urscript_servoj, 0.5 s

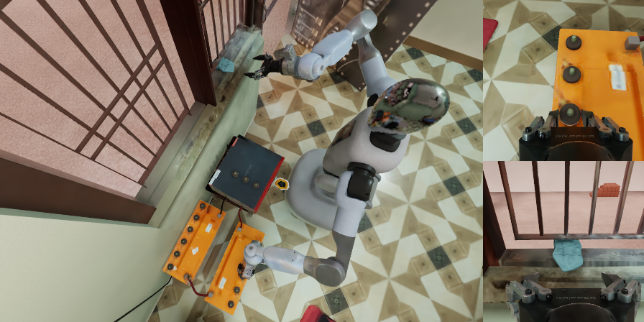R joints 53 47 -59 112 138 -16 78, 616 -110 972, 89 0 -46, 0 -100 0, 95. L joints 87 -24 -35 -76 -132 -6 -60, 220 766 408, -4 50 -87, 100 9 0, 36. Camera 323 569 1846, 13 -28 -95, -90 -44 0
servoj([0.9264, 0.8231, -1.0259, 1.9587, 2.4077, -0.2752, 1.3545]) # right
rq_move(20) # right
servoj([1.5184, -0.4228, -0.6165, -1.3296, -2.3063, -0.0984, -1.0404]) # left
rq_move(167) # left

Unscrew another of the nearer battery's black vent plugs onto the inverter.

rq_move(19) # right
servoj([1.5393, -0.4119, -0.6301, -1.3625, -2.3077, -0.1033, -1.0495]) # left
rq_move(193) # left
